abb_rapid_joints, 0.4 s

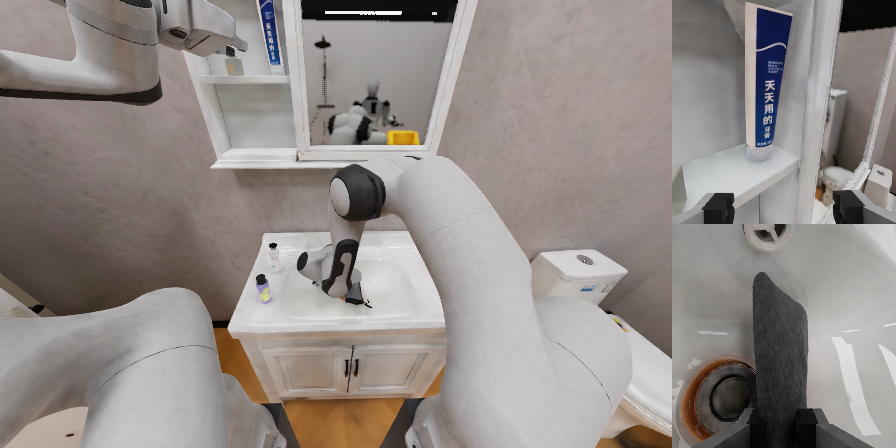R joints 27 54 2 -110 -67 134 139, 491 -43 -103, 23 -61 -76, -18 -80 58, 14. L joints -57 -40 50 -114 -31 142 105, 545 248 694, 67 -70 -25, -71 -70 6, 57. Camera -98 25 612, 83 -3 -55, -3 -100 0
T_ROB_R: MoveAbsJ [26.6,53.7,1.8,-109.9,-67.0,134.0,139.2], vmax, fine, tool0;
T_ROB_R: g_MoveTo 14.0;
T_ROB_L: MoveAbsJ [-56.8,-39.8,49.7,-113.8,-31.0,141.8,104.8], vmax, fine, tool0;
T_ROB_L: g_MoveTo 56.8;

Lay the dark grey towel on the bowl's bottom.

T_ROB_R: MoveAbsJ [26.3,55.8,1.9,-107.3,-66.8,133.9,138.5], vmax, fine, tool0;
T_ROB_R: g_MoveTo 0.0;
T_ROB_L: MoveAbsJ [-68.1,-38.1,57.6,-104.6,-33.3,140.2,110.0], vmax, fine, tool0;
T_ROB_L: g_MoveTo 56.9;
